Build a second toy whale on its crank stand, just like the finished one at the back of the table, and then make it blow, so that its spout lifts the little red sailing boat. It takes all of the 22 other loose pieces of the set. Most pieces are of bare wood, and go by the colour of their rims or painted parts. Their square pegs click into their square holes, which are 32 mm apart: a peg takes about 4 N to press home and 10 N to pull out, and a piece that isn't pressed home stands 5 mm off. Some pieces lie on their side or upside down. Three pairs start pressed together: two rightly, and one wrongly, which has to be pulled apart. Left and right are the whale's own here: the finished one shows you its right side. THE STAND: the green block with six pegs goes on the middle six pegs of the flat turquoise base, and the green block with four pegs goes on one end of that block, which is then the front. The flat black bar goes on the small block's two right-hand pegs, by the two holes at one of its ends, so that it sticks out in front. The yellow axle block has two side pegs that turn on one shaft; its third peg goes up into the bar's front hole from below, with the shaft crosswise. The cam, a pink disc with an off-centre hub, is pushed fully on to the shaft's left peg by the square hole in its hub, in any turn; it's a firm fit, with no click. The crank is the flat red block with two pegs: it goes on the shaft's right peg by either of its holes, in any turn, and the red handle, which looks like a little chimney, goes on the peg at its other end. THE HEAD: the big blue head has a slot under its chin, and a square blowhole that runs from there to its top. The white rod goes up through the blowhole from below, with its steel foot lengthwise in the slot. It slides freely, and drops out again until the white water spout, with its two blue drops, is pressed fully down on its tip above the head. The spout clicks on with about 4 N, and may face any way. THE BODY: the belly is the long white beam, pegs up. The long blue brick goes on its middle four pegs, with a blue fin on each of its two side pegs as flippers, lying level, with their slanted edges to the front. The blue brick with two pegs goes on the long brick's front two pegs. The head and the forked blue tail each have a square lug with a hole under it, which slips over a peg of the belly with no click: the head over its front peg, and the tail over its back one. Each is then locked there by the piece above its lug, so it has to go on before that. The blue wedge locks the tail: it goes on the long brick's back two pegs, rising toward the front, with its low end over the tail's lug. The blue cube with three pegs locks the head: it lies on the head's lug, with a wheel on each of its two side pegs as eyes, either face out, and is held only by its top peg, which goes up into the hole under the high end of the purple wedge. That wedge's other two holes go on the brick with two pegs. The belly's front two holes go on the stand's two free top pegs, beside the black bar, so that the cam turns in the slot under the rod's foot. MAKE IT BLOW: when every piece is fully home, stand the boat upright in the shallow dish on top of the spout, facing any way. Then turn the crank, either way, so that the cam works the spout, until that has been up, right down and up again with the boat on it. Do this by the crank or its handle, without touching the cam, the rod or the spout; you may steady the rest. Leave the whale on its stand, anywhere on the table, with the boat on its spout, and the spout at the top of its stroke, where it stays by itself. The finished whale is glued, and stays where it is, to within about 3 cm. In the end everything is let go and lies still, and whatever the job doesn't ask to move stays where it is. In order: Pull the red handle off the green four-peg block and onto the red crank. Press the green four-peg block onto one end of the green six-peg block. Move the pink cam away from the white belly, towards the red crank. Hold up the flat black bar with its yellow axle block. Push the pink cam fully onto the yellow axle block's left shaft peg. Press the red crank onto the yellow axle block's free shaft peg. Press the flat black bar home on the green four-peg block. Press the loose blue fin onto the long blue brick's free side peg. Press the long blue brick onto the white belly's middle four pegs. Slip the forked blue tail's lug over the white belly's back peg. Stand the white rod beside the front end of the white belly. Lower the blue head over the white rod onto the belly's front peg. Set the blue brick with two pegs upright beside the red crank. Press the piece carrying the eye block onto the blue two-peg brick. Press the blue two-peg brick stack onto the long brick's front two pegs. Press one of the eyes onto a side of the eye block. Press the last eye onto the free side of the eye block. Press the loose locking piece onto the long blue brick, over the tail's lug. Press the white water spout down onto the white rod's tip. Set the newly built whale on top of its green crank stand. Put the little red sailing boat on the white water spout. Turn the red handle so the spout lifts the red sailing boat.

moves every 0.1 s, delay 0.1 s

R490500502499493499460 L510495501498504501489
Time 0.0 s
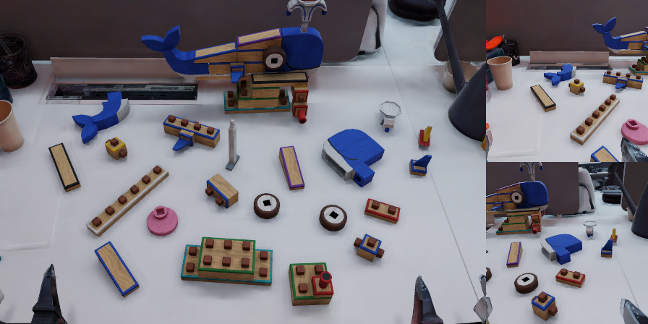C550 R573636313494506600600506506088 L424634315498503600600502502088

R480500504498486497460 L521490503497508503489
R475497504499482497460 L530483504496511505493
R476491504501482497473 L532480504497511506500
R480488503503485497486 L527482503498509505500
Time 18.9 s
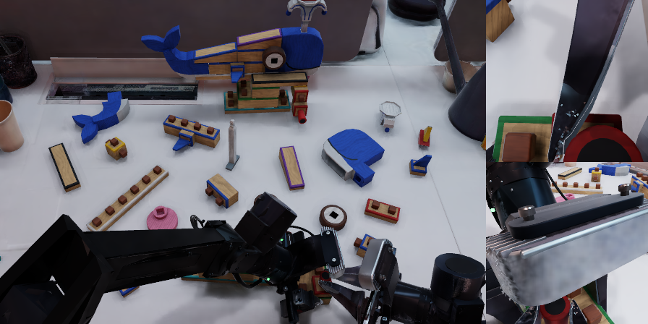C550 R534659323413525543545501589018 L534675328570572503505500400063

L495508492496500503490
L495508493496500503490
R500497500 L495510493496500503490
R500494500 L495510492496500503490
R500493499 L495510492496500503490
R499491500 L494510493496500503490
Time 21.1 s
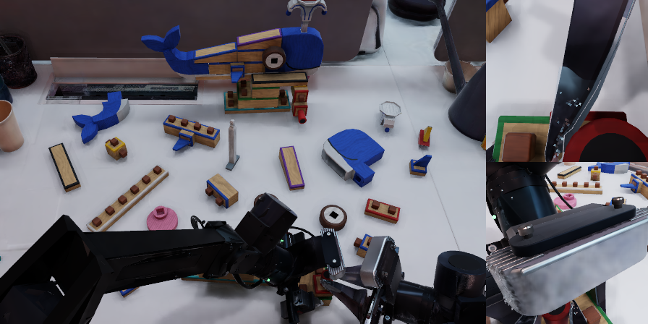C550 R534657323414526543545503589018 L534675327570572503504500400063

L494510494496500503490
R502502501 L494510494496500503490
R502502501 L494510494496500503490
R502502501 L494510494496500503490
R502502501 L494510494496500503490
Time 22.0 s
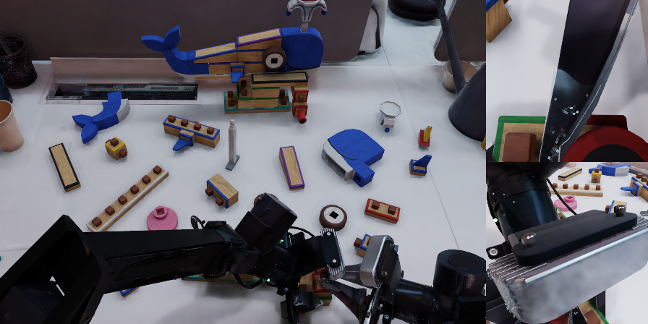C550 R534656323414526543545502589018 L534675327570572503504500400063

L494510494496500503490
L494510494496500503490
R501498499 L494510494496500503490
R503496498 L494510494496500503490
R509494495 L494510494496500503490
R513494492 L494510494496500503490
R518492487 L494510494496500503490
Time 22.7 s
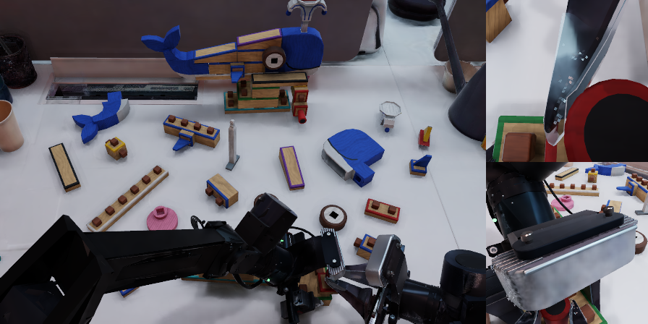C550 R537655322415526545547501588018 L534675327570572503504500400063

R521491484 L494510494496500503490
R520491492500499500490 L494510494496500503490
R517491501500500500490 L494510494496500503490
R518492516500503500490 L494510494496500503490
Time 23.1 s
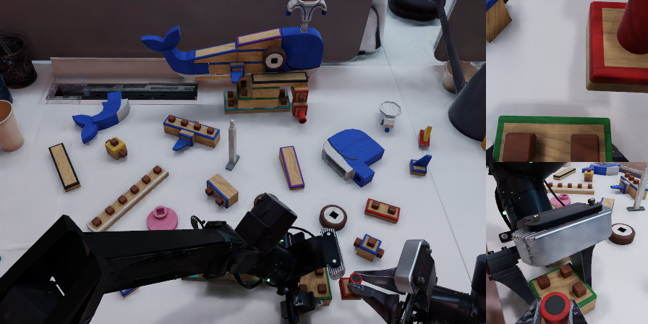C550 R546652321416527546548501588018 L534675327570572503504500400063

R520495525500504501490 L494510494496500503490
R516497523500504501490 L494510494496500503490
R515497524501504501490 L494510494496500503490
R517496529501506500490 L494510494496500503490
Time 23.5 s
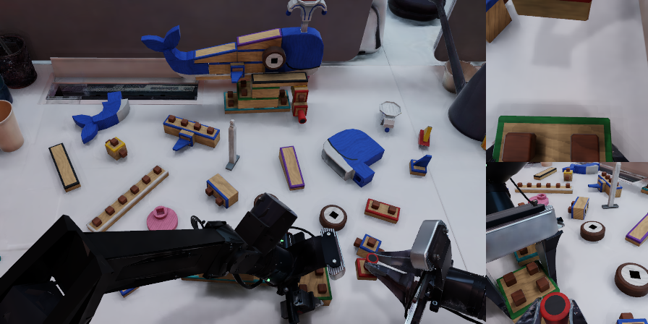C550 R552651329419527551554501584018 L534675327570572503504500400063

R519496532501507500490 L494510494496500503490
R520497533501507500490 L494502494496500503490
R520498534501507500490 L495494494496500503490
R520498533501507500490 L495489493496500503490
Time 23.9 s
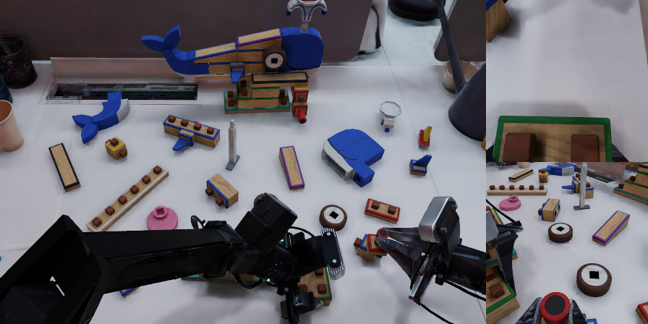C550 R560651342424528558561500579018 L534675326568573502504498400063

R520497532500508500490 L497476496497501501490
R521497533500508500490 L500464500
R520497533501508500490 L504456504501502496490
R520499533501508500490 L501448512504502492490
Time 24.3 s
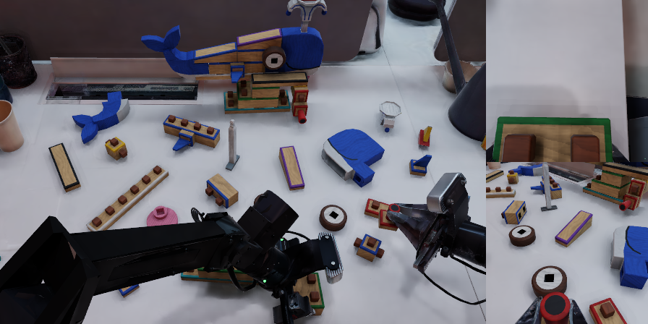C550 R567651354430528566568500573018 L530672322561579495504490401063

R520499533501508500490 L494445518506503491490
R518499528500507500490 L491450517506503491490
R511505518500505500490 L484462520506503491490
R506511511501504500490 L479470520505504490490
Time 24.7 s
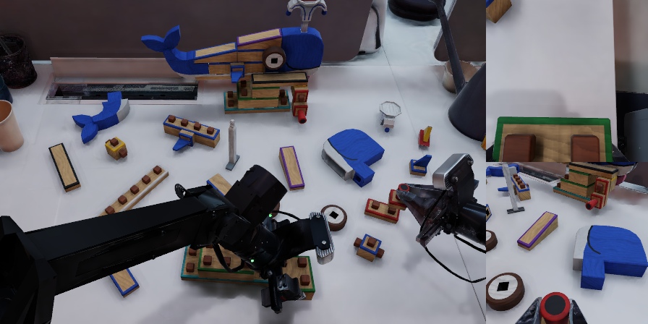C550 R573652363436529571574500567018 L523662326562579495503491400063

R504515508501504500490 L476474519505504490490
R503513505501503500490 L474477521506504491490
R501511503 L476477521506504491490
R499509502 L479480519506504492490
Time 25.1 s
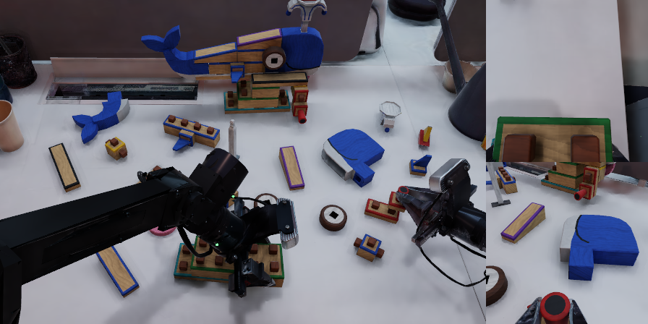C550 R575658365439529574577500564018 L511660330563577492500490401063

R499505501 L489481515506503492490
L493484513506502492490
R499498501 L494486514507502493490
R499498501 L493487515507502493490
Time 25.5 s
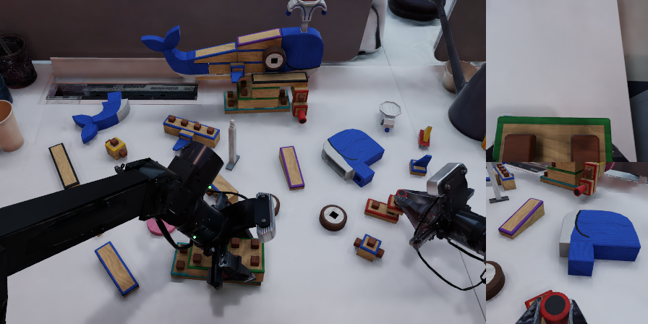C550 R574660365439529574577499564018 L505660331565575490497490401063

L493489515506501494490
L495490515507500496490
L497493514507499497490
L499496514507499497490
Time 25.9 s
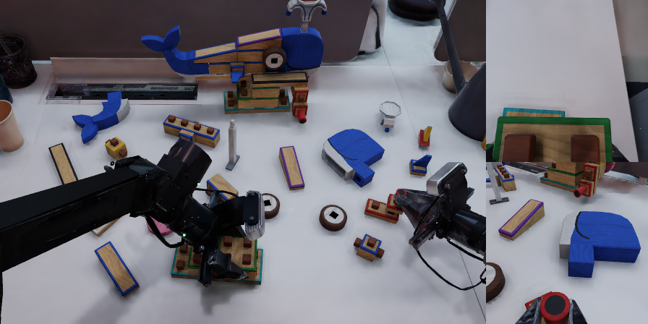C550 R574660365439528574577499564018 L503660332567573489495489401063

L499498515507499497490
L499501515507499498490
L498502514507499499490
L498502515507498499490
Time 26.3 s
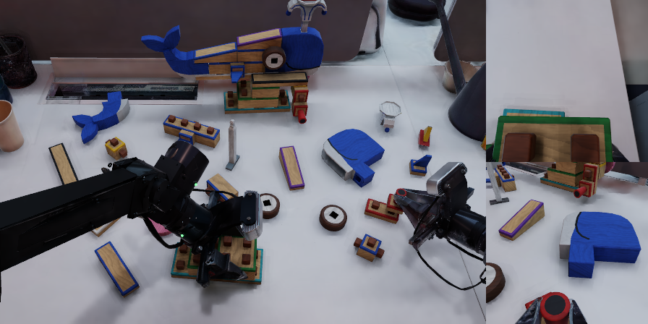C550 R574660365439528574577499564018 L503660332569571488494489401063

L498502515507498500490
L498502515507498501490
L498502515507498502490
L497502515507498502490
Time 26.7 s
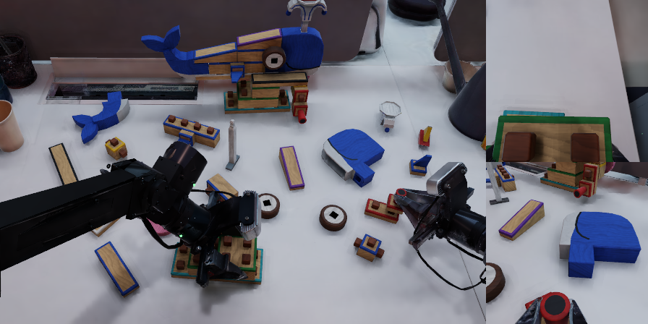C550 R574660365439528574577499564018 L503660332570571488494489401063

L497502516507497502490
L497502516507497502490
L497502516507497502490
L497502516507498502490
L497502516507497502490
L497502516507497502490
L497502516507497501490
L497502516508498501490
L497502516508498502490
L497502516507497502490
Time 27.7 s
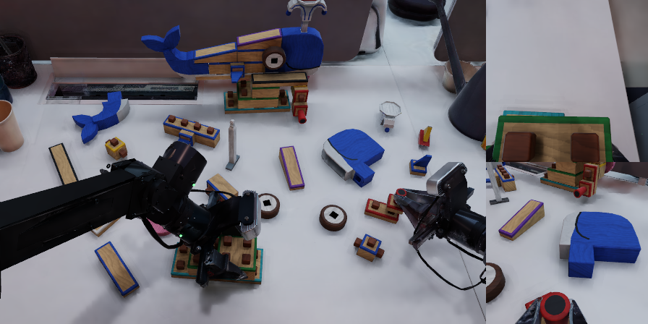C550 R574660365439528574577499564018 L503660332570570488494489401063

L494496510504499502490
L490490504501501503490
L488490508504501502490
L490489514507501499490
L492489520510501498490
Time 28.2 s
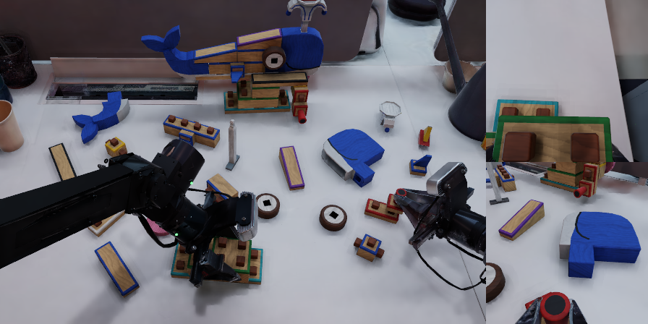C550 R574660365439528574577499564018 L500660331567573485492487401063

L493488521510500498490
L498491518509500497490
L501494515508499496490
L502497515508499496490
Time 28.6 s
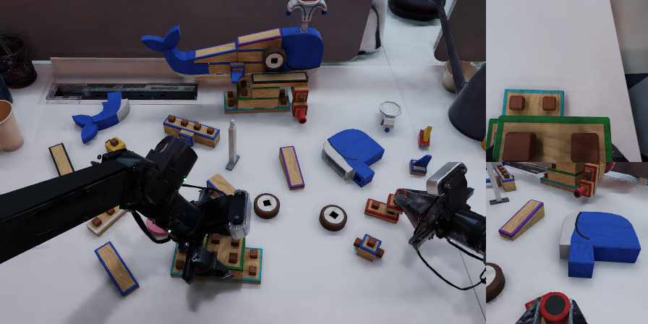C550 R574660365439528574577499564018 L498660332566574486491489401063

L501499516508499497490
L500500516508499499490
L500500517508499500490
L500500517508499500490
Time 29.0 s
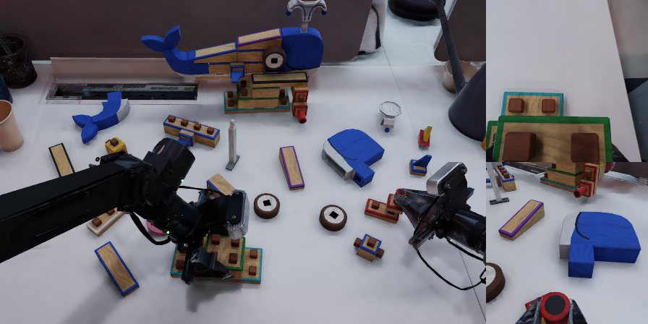C550 R574660365439528574577499564018 L498660332568572486491489401063

L500500517509498500490
L500500517509498500490
L500500517509498500490
L500500517509499501490
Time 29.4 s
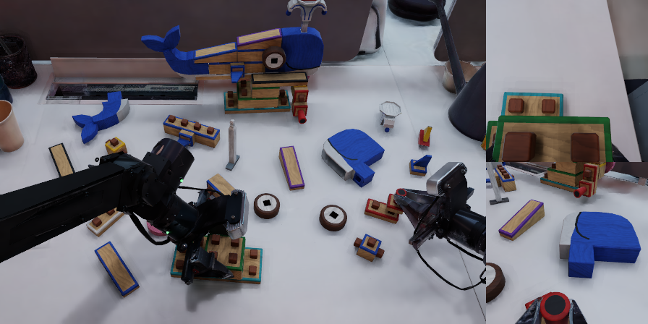C550 R574660365439528574577499564018 L498660332569571486491489401063

L500499517509499501490
L500500517509498501490
L499500517509498501490
L500500517509498501490
L500500517509499501490
L500500517509499501490
L500500517509498501490
L498500511505499502490
L498501506502500502490
L498501505501500502490
L498499509504499501490
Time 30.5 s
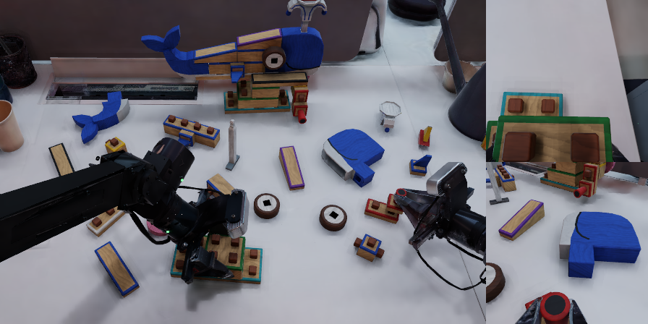C550 R574660365439528574577499564018 L498660332568572485491487401063

L499497513507499501490
L499496515509499500490
L499495517510498500490
L499495518510498500490
L499497517509498501490
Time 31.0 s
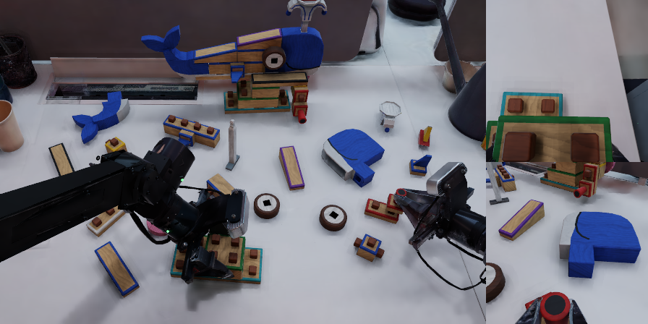C550 R574660365439528574577499564018 L498660332568572485491488401063

L499499517509498501490
L499500517509498500490
L499500517509498500490
L499500517509498501490
L499500517509498501490
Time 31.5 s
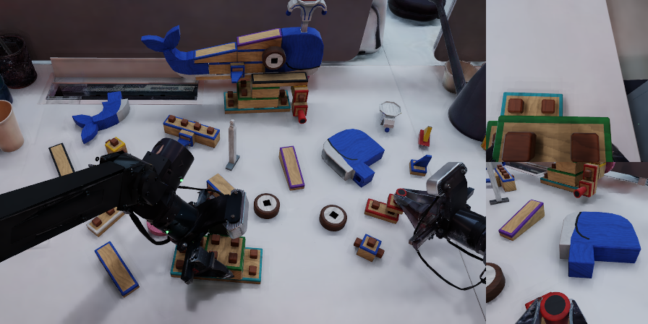C550 R574660365439528574577499564018 L498660332569571485491488401063

L499500517509499501490
L499500517509499501490
L499500517509498501490
L499500517509498501490
L499500517509498501490
L499500517509498501490
L499500517509498501490
L499500517509498501490
L499500517509499501490
L499500518509499501490
L499500517508498502490
L498500511505499502490
L497501506502499502490
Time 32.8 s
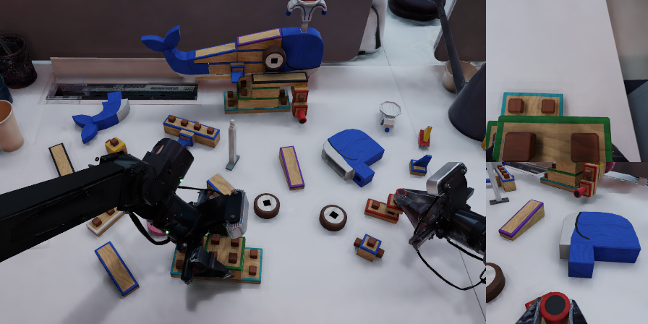C550 R574660365439528574577499564018 L498660332569571485491488401063

L497501505
L498498510505499501490
L499497513507499501490
L499496515508499501490
L499494518509498501490
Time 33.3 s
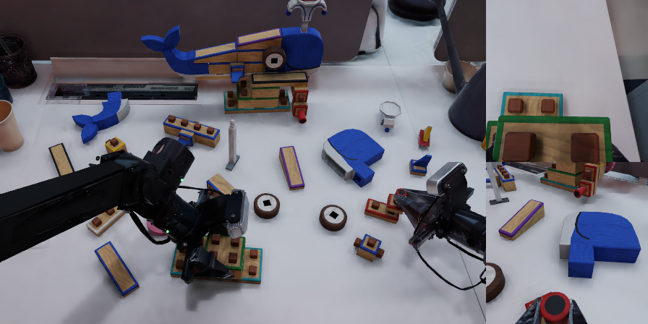C550 R574660365439528574577499564018 L498660332568572485491488401063

L499494517509498500490
L499497517509498500490
L499499517509498500490
L499499517508498500490
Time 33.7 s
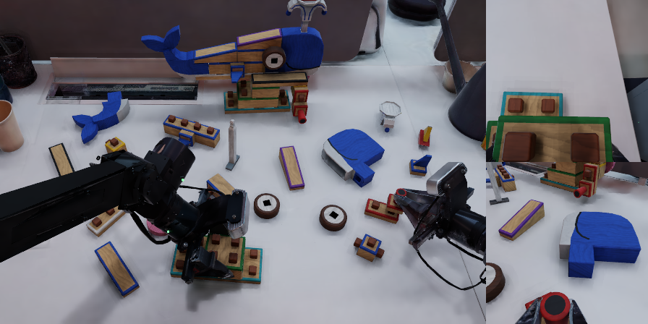C550 R574660365439528574577499564018 L498660332568572485491488401063

L499500517508498500490
L499500517508498500490
L499500517508498500490
L499500517509498501490
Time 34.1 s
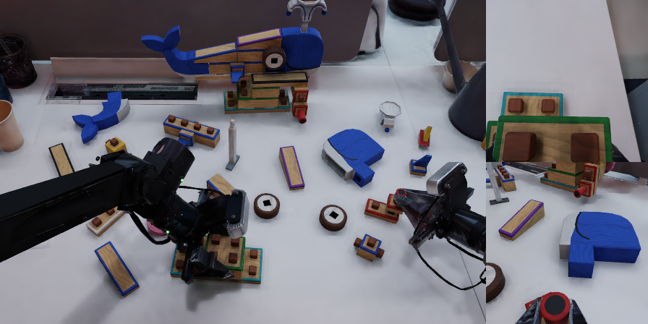C550 R574660365439528574577499564018 L498660332568572485491488401063

L499500517509498501490
L499500518509498501490
L499500518509498501490
L499500517508498501490
L499500517508498501490
L499500517508498501490
L499500517509499501490
L499500517509499501490
L499500517508498501490
L499500517508498501490
L498502510504499501490
L497504504501500502490
L497504503
L497504508504499502490
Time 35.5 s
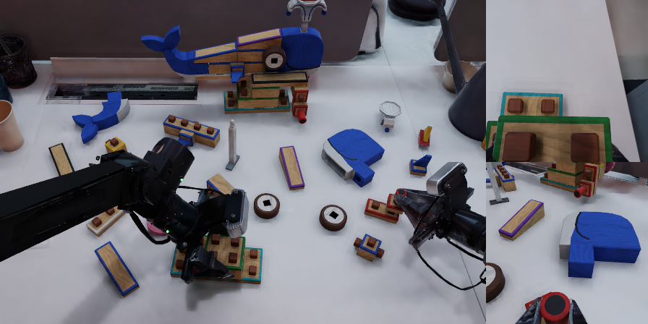C550 R574660365439528574577499564018 L498660332569571485491487401063

L498503513507499501490
L498503516509499501490
L498503517510498501490
L498504517510498502490
L498506517509498502490
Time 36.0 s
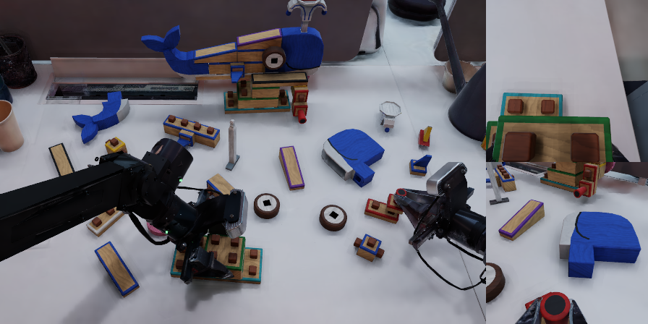C550 R574660365439528574577499564018 L498660332569570485491488401063

L498507517509498502490
L498508517509498503490
L498509517509498503490
L498510517509498503490
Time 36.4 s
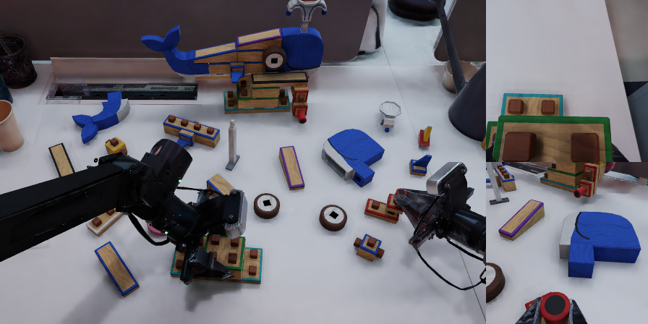C550 R574660365439528574577499564018 L498660332570570485491489401063

L498511517509498503490
L499512518509498503490
L499512518509498504490
L498512518509498504490
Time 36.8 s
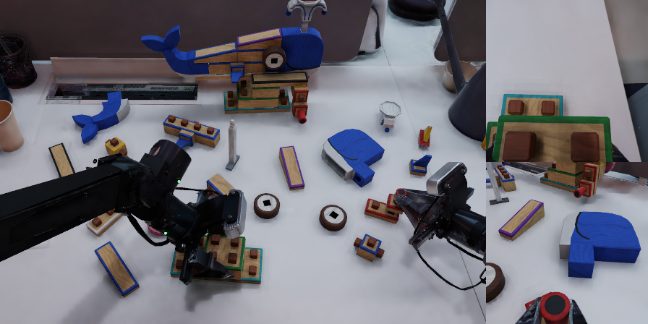C550 R574660365439528574577499564018 L498660332571569485491488401063

L498512517509498505490
L498512517509498505490
L498512517509498505490
L498512517509498505490
L498512517509498505490
L498512517509498505490
L498512517509498505490
L498512517509498505490
L498512518509498505490
L498512517509498505490
L498512517509498505490
L500500500500500500490
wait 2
L500501502
L500501503
L500501504
L500500504
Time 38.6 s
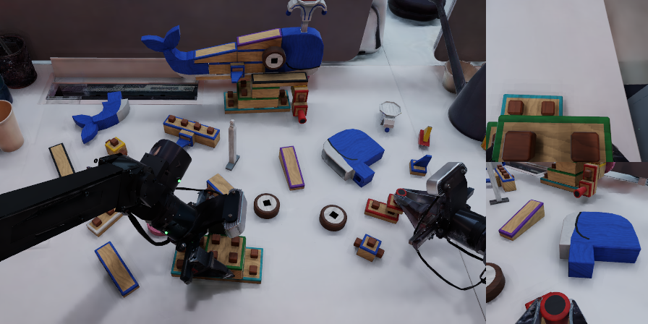C550 R574660365439528574577499564018 L498660332571569485491487401063

L500499503
L500497508506499500490
L501495513508499501490
L501495513508499501490
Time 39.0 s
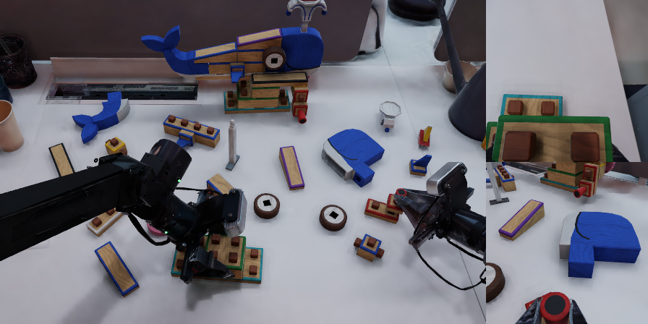C550 R574660365439528574577499564018 L498660332571569485491488401063

L501494515509499501490
L501493517510498500490
L501491520512498500490
L502490522513498500490
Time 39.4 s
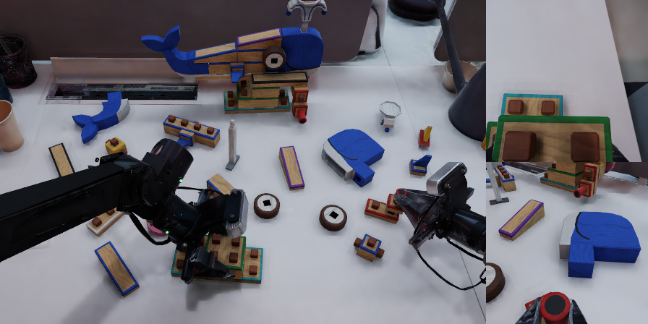C550 R574660365439528574577499564018 L498660332569570485491489401063

L502490523512498499490
L502492522512498499490
L502494521511498498490
L501495521511498498490
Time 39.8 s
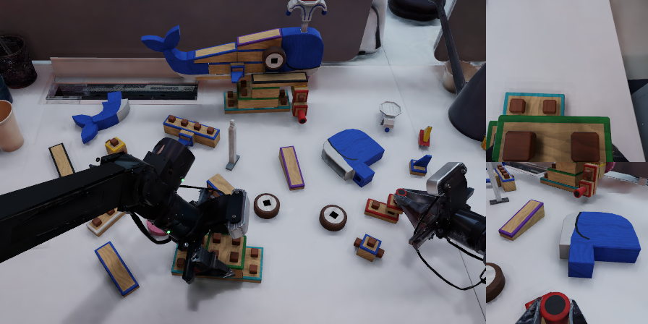C550 R574660365439528574577499564018 L498660333569571487491491401063

L501495520510498498490
L501495520510498498490
L501495520510498499490
L501495519510498499490
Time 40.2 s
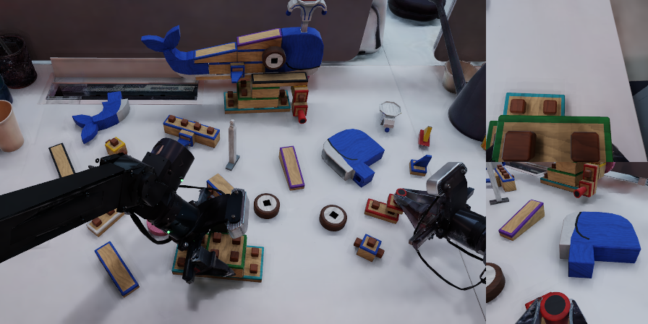C550 R574660365439528574577499564018 L498660333570571487491491401063

L501495519510498499490
L501495519510498499490
L500496516508499499490
L500496510505499499490
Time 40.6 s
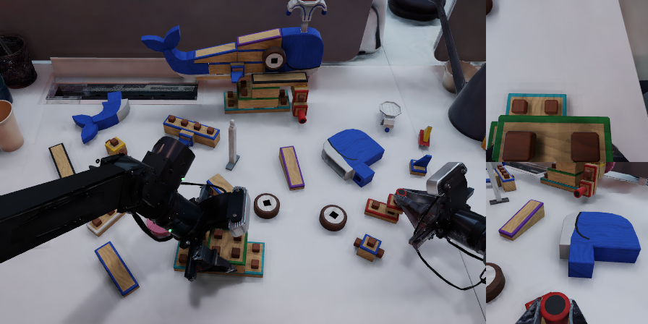C550 R574660365439528574577499564018 L499660336570571492492498400063

L500496505
L501496501
L501497500
L501497500
L501497500
L501497499
L501497499
L501497499
L501498499
L502498498
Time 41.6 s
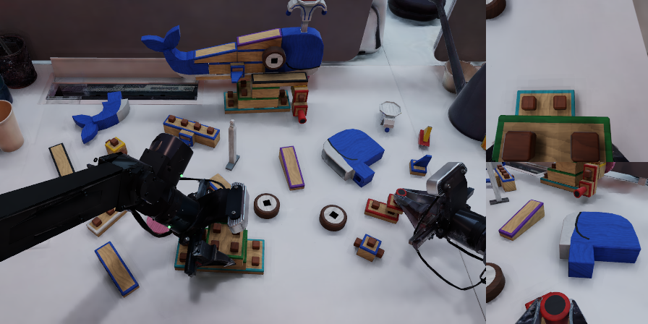C550 R574660365439528574577499564018 L498660338569572495493500400063

L502498498
L502498498
L502498498
L503495501
L504493504499500498490
L506491507498499497490
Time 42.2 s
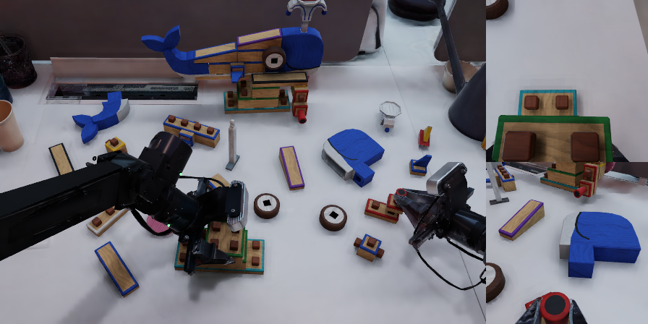C550 R574660365439528574577499564018 L499658339570571496493501400063

L506493507497498497490
L503500504497499498490
L501504500
L501507499
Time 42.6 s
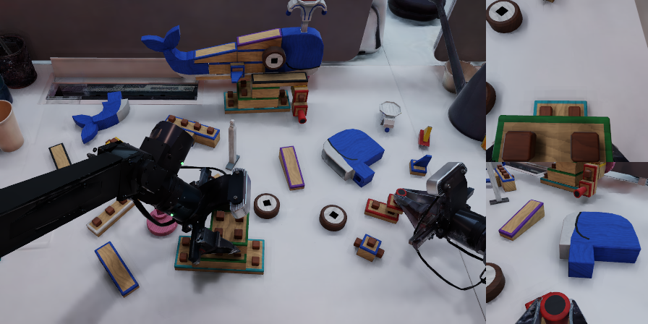C550 R574660365439528574577499564018 L500656342572570496495500400063

L501506499
L501505499
L501504498
L501504498
